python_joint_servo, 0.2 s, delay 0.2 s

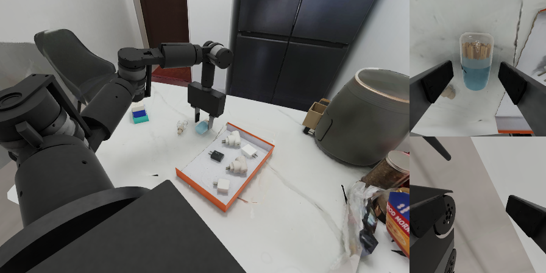R joints 92 -92 73 30 -10 -19 -157, 259 -404 -429, 23 3 -97, 6 -100 -2, 86. L joints -3 49 16 -53 -103 87 -20, 528 546 44, -12 -2 -99, 17 -99 0, 65. Torso joints 479. Base. Head 50 46. Camera 123 60 607, 45 53 -72, 76 -65 0
right.servo_j([1.604, -1.597, 1.267, 0.525, -0.166, -0.338, -2.746])
right.gripper.move(0.086)
left.servo_j([-0.053, 0.849, 0.283, -0.923, -1.799, 1.512, -0.345])
left.gripper.move(0.065)
torso.move(0.479)
base.move(0.000, 0.000, 0.000)
head.move(0.872, 0.802)

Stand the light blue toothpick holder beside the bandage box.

left.servo_j([-0.012, 0.857, 0.290, -0.910, -1.798, 1.471, -0.338])
left.gripper.move(0.059)
base.move(0.000, 0.000, 0.001)
